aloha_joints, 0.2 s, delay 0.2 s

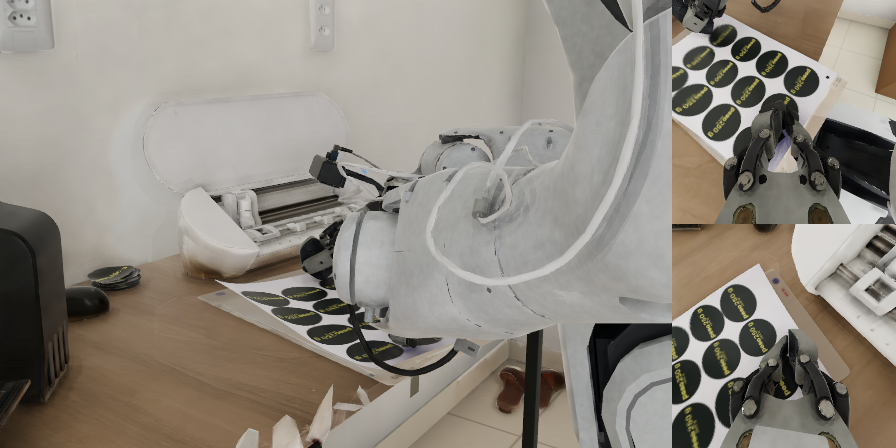R joints -84 -75 75 -91 -81 -32 27, 445 -68 26, 58 63 -52, 74 -67 1, 0. L joints 111 -64 -63 -111 96 -30 -8, 215 23 25, 36 -78 -52, -92 -40 -3, 0. Camera -135 665 310, 57 -79 -23, -81 -59 0
[1.932, -1.115, -1.095, -1.930, 1.669, -0.523, -0.146, 0.00, -1.459, -1.315, 1.301, -1.591, -1.412, -0.554, 0.473, 0.00]

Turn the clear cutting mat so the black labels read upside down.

[1.925, -1.113, -1.098, -1.925, 1.660, -0.537, -0.157, 0.00, -1.412, -1.367, 1.260, -1.543, -1.439, -0.529, 0.488, 0.00]
